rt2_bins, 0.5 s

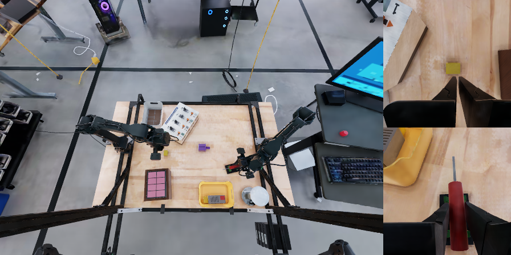R -123 -250 73, -16 62 -77, 97 24 -1, 18. L -28 192 143, 0 -25 -97, -100 2 0, 0. Camera -296 20 1054, 40 0 -91, 1 -100 0

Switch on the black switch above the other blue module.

0 128 128 135 128 128 128 241 128 128 128 128 128 128 255
